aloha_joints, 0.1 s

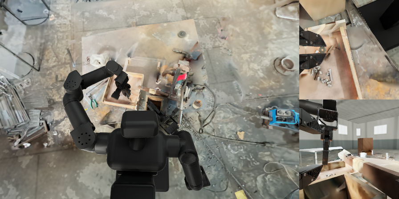R joints 43 -20 4 -134 -98 27 1, 299 -32 213, 70 70 -10, -7 -8 -99, 74. L joints -87 37 -102 -84 -27 -62 -58, 381 148 135, -13 -4 -99, 36 93 -8, 18. Camera 1 -44 1254, 30 1 -95, 6 -100 1
[-1.520, 0.646, -1.777, -1.464, -0.468, -1.088, -1.017, 0.16, 0.751, -0.344, 0.062, -2.345, -1.710, 0.480, 0.015, 0.68]

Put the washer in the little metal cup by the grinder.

[-1.540, 0.653, -1.813, -1.427, -0.309, -0.998, -1.097, 0.00, 0.678, -0.293, 0.137, -2.311, -1.662, 0.469, 0.002, 0.69]
